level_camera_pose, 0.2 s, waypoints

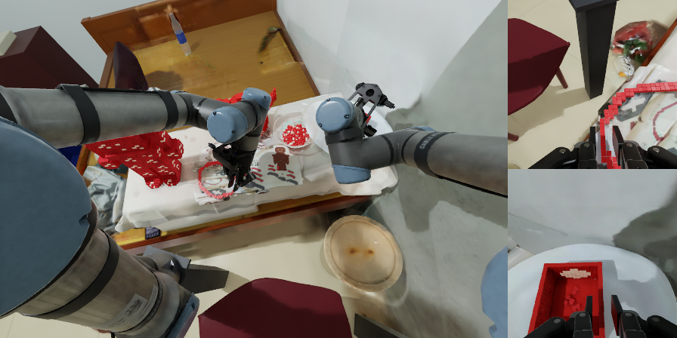R 281 568 452, 51 72 47, 64 6 -77, 23. L -157 621 270, -37 83 -42, -76 -1 65, 22. Camera 654, -12 88 47, 99 14 0
R570642363551572547564506423023 L461655318463583458424499565022

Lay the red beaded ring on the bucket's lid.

R570642363551572547564505423024 L460658317463582457424500565021
